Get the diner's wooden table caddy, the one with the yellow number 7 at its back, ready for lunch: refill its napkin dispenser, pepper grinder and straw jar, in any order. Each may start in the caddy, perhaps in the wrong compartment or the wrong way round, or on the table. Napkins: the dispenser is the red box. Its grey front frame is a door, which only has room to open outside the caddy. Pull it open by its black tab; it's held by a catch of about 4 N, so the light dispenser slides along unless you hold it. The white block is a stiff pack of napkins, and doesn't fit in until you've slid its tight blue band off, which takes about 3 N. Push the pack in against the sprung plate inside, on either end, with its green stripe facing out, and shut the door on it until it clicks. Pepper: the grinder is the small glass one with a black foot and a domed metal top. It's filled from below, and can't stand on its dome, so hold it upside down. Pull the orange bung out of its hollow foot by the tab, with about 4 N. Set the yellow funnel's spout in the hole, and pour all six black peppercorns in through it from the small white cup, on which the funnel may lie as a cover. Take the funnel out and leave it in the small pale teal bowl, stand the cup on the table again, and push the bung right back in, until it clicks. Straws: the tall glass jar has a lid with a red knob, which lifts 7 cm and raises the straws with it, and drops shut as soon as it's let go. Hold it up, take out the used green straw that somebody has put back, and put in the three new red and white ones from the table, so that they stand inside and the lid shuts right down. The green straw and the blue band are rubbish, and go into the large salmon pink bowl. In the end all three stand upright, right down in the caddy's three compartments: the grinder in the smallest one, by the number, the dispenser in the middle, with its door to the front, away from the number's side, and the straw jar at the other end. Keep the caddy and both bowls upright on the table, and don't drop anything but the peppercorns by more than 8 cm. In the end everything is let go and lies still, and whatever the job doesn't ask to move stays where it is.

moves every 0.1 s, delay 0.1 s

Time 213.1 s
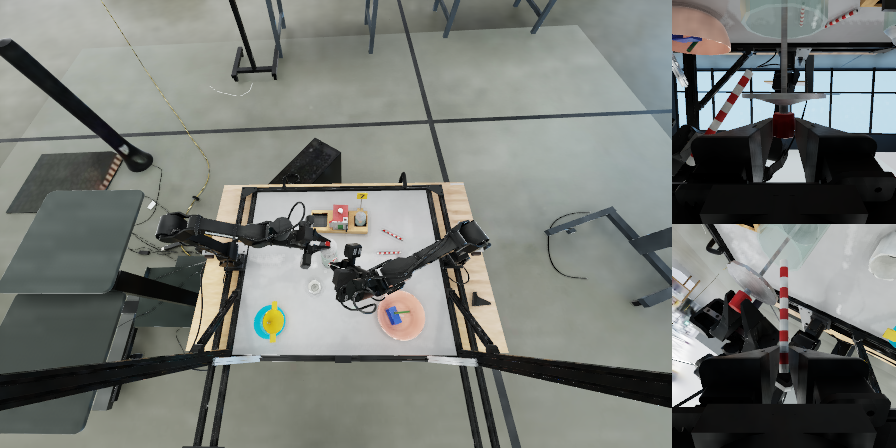C565 R490701305425547547481553418007 L489707324594534496504501600019

R500498499
hold
hold
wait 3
R497504502
R493508504
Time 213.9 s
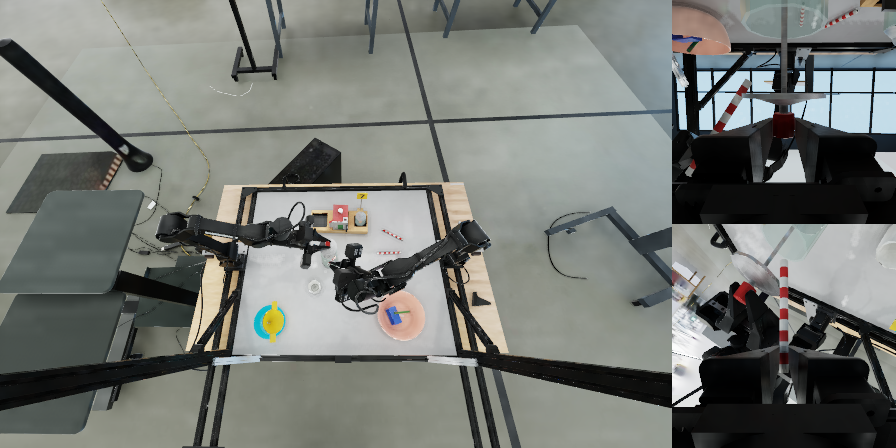C565 R489699305424544548479553418007 L489707324594534496504501600019

R491511505
R491513504
R491512505
R492512505
R491512505
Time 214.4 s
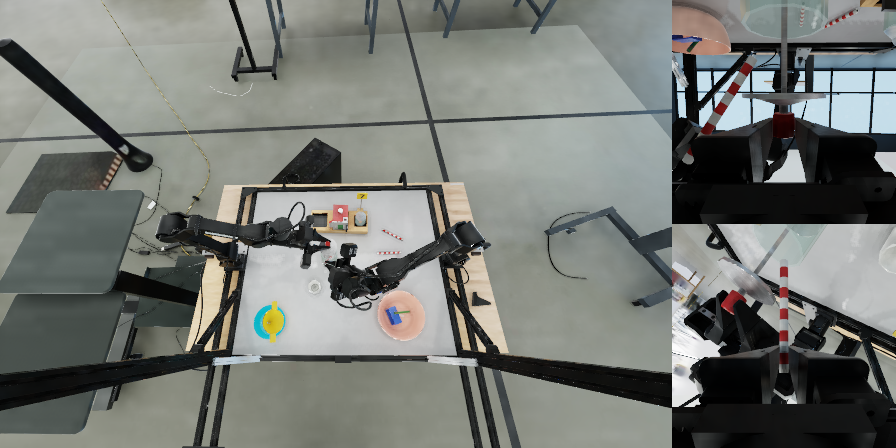C565 R485705307424544548478553418007 L489707324594534496504501600019

R494509502
R499509503
R502511506
R503514507
R502512508
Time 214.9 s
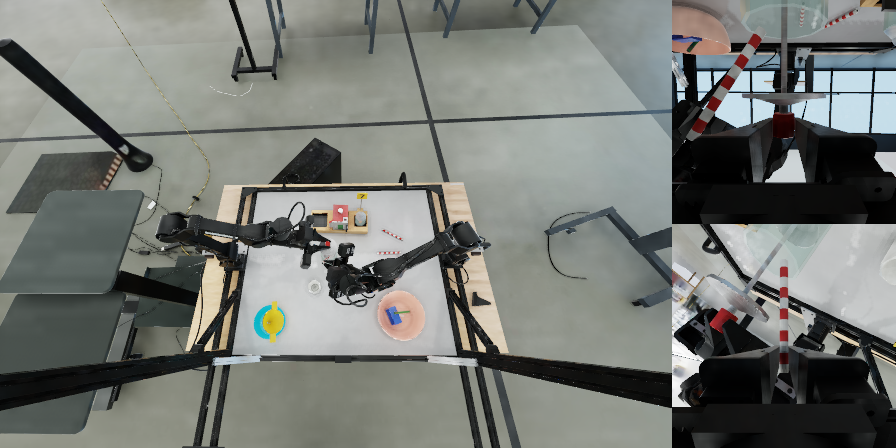C565 R484710310425544548479553418007 L489707324594534496504501600019

R502513507
R502512506
R503512506
R503512507
R502513507
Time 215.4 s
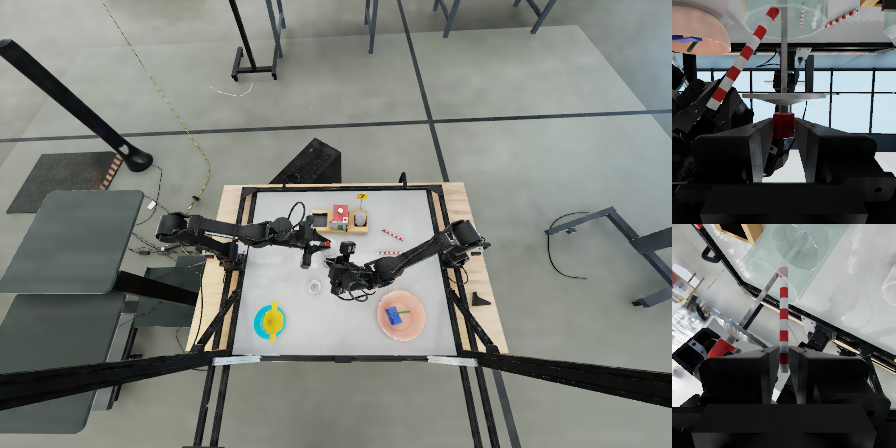C565 R485716313425544548479553418007 L489707324594534496504501600019

R502513508
R503513507
R503512506
R501508504
R500504503
